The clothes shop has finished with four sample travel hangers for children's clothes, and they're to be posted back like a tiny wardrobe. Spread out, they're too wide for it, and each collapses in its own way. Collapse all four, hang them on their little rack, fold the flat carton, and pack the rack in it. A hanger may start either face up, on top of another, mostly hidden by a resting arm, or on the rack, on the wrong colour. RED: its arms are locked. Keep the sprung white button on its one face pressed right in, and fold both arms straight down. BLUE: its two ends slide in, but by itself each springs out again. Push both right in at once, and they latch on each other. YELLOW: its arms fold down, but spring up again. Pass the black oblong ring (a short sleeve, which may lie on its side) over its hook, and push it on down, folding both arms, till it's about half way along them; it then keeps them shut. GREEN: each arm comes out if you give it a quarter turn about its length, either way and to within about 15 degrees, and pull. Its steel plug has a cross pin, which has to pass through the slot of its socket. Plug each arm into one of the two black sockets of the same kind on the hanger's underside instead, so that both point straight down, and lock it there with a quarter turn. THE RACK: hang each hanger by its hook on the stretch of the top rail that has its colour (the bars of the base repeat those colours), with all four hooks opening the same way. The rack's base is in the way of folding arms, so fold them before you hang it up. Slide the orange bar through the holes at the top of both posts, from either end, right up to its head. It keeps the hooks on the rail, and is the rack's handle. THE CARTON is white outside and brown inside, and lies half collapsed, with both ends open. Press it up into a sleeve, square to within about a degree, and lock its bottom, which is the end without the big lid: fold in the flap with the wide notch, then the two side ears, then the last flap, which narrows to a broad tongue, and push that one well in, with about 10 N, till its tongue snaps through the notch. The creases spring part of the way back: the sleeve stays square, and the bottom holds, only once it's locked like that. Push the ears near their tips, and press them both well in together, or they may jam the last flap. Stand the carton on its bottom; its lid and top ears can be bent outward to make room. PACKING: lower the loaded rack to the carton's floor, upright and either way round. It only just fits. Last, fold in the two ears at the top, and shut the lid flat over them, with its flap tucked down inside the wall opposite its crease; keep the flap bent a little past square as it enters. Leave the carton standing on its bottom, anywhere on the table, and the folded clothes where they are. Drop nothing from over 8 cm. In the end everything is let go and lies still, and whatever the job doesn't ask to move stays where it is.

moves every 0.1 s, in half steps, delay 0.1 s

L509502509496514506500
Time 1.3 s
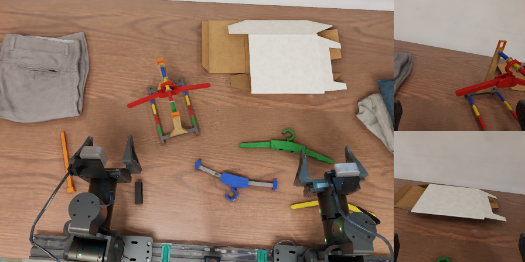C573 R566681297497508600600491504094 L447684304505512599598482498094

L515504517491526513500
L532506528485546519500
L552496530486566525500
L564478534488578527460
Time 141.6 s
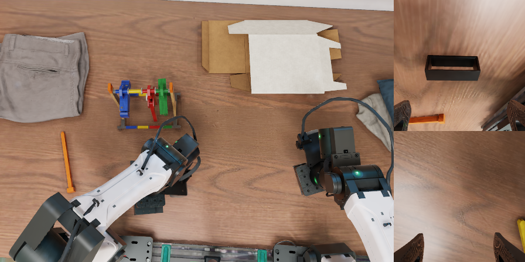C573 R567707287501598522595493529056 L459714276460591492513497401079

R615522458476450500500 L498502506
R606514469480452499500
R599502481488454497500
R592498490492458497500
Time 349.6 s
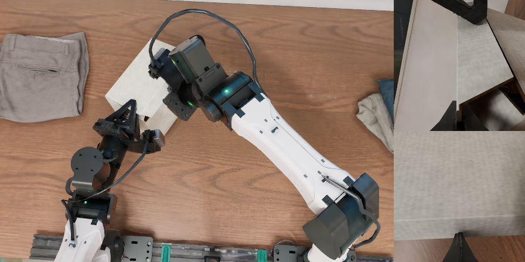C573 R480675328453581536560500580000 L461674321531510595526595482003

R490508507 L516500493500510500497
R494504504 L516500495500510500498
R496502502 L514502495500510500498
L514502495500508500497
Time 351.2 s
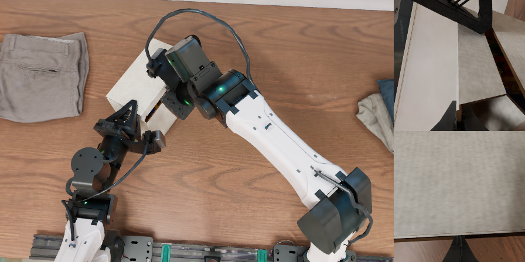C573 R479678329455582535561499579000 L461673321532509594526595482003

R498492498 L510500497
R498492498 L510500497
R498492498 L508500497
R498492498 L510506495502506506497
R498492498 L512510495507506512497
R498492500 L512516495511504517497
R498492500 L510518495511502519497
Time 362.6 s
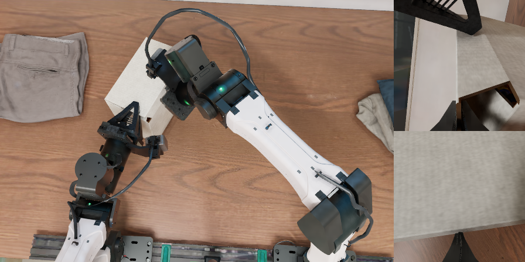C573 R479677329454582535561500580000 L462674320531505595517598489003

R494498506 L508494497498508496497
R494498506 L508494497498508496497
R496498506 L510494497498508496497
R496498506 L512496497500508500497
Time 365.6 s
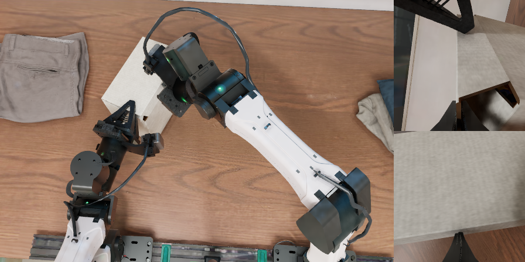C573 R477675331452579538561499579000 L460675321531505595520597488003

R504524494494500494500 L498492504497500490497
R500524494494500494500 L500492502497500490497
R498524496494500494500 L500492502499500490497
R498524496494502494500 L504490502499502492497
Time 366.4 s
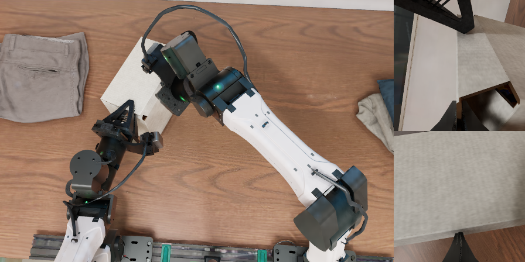C573 R476675331452580537561499579000 L459675322530506595522597487003

R496526496496500494500 L508492499
R498526496496500494500 L508492497
R498526496496500494500 L508492497
R498526496496500494500 L508494499
R498526494496500494500 L508496499
R498526494496500494500 L508496499
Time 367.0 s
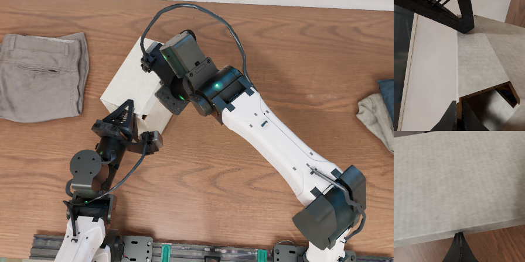C573 R476675332452580537561499579000 L459674322529506595523597487003

R498528494496500494500 L506494498
R498528494496500494500 L506496498
R498528494496500494500 L506496500
R498528494496500494500 L506498500
R498528494496500494500 L506498500
R498528494496500494500 L506496498
R498528494496500494500 L506498498
R498528494496500494500 L506496500
R498528494496500494500 L506498500
R498528494496500494500 L506498498
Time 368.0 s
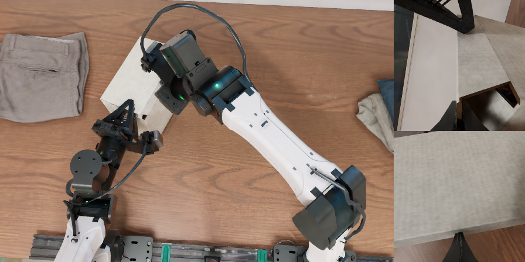C573 R476675332453580538561499579000 L459674322529506595523596487003

R498528494496498494500 L504500498
R498528494496498494500 L504500498
R498528494496498494500 L504502498
R498528494496498494500 L504496498497502492497
R498528494496498494500 L504490498493500486497
R498528494496498494500 L504486498493500484497
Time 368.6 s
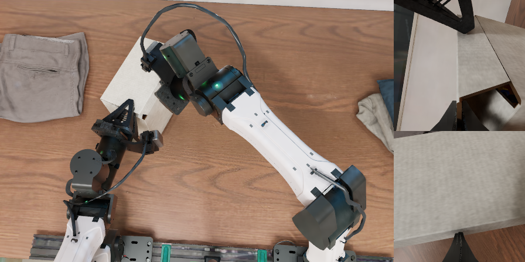C573 R476675332452579538561499579000 L459674322529507595524596486003

R499534492494498494500 L502486498493502484497
R499538490491498493500 L502488498495502484497
R501542488491498493500 L502488498495502484497
R499540490491498493500 L502490498497504488497
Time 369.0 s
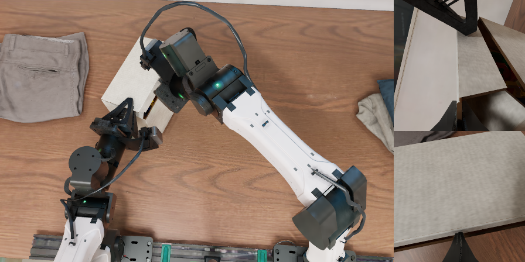C573 R476673333452578539562498579000 L459673322529509595531593482003

R497542490491498493500 L502494498499504492497
R495542490491498493500 L502496498
R495540490491498493500 L502498498
R493540490491498493500 L504498496
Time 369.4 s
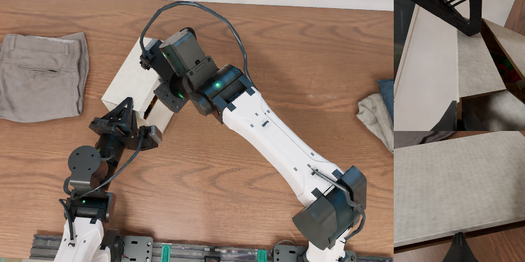C573 R476673333452578539562498579000 L459672322529509595534592481003

R491540493491498493500 L504500496
R489542493489498493500 L506500496
R489540493491498493500 L506500496
R489540493491498493500 L506500496
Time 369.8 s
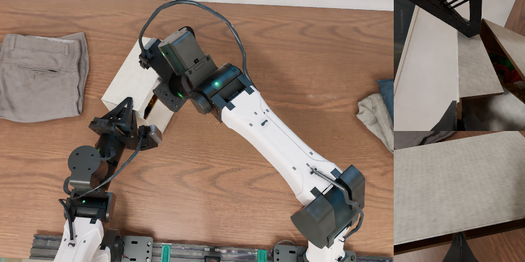C573 R475673333452578539562498579000 L459672322529509595535592481003

R489540493491498493500 L508500495
R489538493491498493500 L506500496
R491532489494498494500 L506502496
R495520488496498496500 L504502496
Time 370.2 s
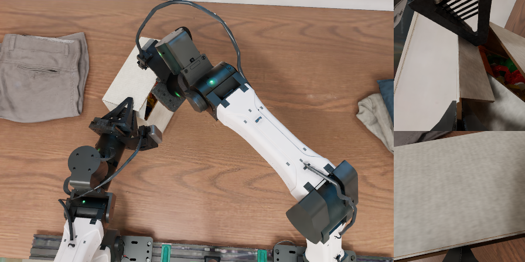C573 R474676334453580538562499579000 L460672322529508595536591481003

R497510488 L504502496
R497510486 L504502496
R499508488 L504502496
R499510488 L504502496
R497510488 L504502498
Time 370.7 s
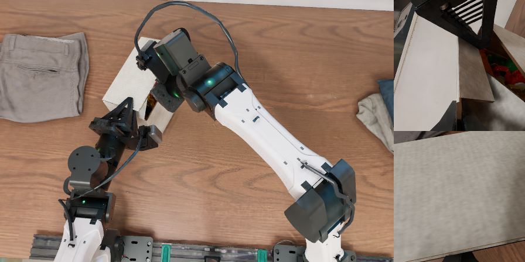C573 R474677334454580538562498579000 L460672322529508595536591481003

R499510488 L504502496
R499508488 L504504496
R499508488 L504502496
R499506490 L504504498
R502504494 L504504498
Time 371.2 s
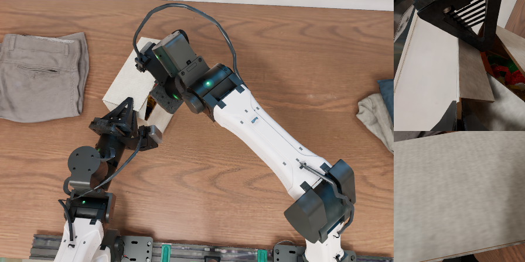C573 R474678333454581537561498579000 L460672322530508595536591481003

R502502496 L502504498
L502504498
R502498500 L502504498
R504496500 L502504498
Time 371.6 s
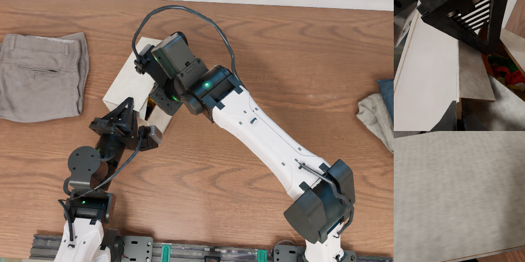C573 R473679332454581536561499579000 L460672322530508595536591481003

R504496502 L502504498
R502496502 L502504498
R502494502 L502504498
R502494502 L502504498
R502494502 L502504498
R502494504 L502504498
R502494504 L500504498
R506494502 L500504498
R508496499 L500504498
R512496497 L500504498
R514494495 L500504498
R518490497 L498506500
R516492497 L496506500
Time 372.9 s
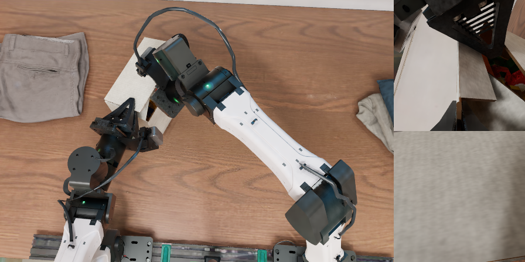C573 R474680331454582534560500580000 L461671321532508594536591480003

R516492497 L494508502500496506497
R518492497 L492508503503494508497
R516492499 L492510503505492510497
R512492501 L490512503507492512497
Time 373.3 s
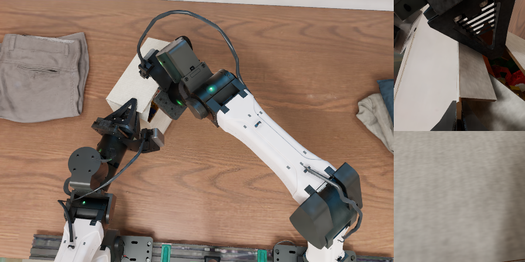C573 R475680330454582535561500580000 L462671321534507594534592480003

R508492501 L486516503507490514497
R508490503 L484518503509488515497
R508490501 L484518503507488516497
R506490504 L482518503505488516497
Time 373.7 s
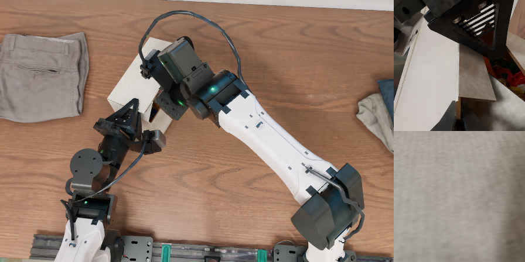C573 R476680330454582535561500579000 L463671321535505594533593483003

R504492502 L482518503503488516497
R504492504 L480518503503488516497
R502492504 L480518503503488514497
R502492504 L478518504503488514497
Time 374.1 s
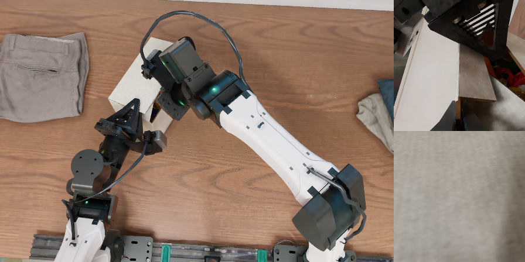C573 R477680329454582535561500579000 L464671321535504593533593483003

R502492504 L478518504503488514497
R502492504 L478518504503488514497
R500492504 L478518504503488514497
R500492504 L478518504501488514497
R500492504 L478518504501488514497
R500492504 L478518504503488514497
R500494504 L478518504503486514497
R500492504 L482514503501490512497
R500494504 L486512503501492510497
R500490504 L490506503502494506497
R500488504 L494504500502496504497
R500484504 L494504500
R498482504 L494504500502496504497
R498480504 L494504500502496504497
R498476504 L494506502502496504497
R496474506 L492504503502496504497
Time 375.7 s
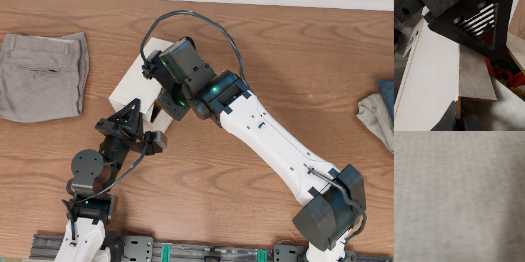C573 R477680329455582534561500579000 L464671320536504593533593483003

R494472506 L490506503500494504497
R492472507 L488504505500494502497
R491474509 L484504507498494500497
R491476509 L482502507496494498497
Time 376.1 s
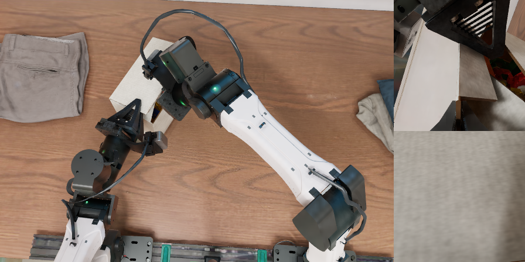C573 R478679329456583534561500579000 L464671320537504593533593483003

R491476509 L479502510494494496497
R491478509 L477500512494494494497
R490480507 L477500512494494494497
R492486507 L475500514494492494497
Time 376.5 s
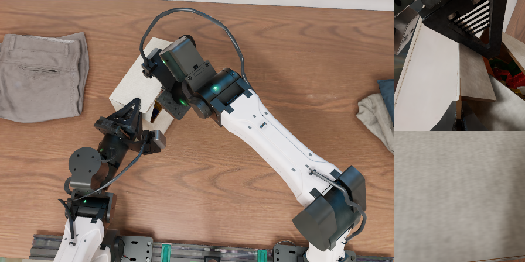C573 R477678329455582535561499579000 L464670321539505592535592480003

R494494504 L475500514494492494497
R496498502 L477500512494492494497
R498506500 L479498511494492494497
R498508498 L479496510496492494497
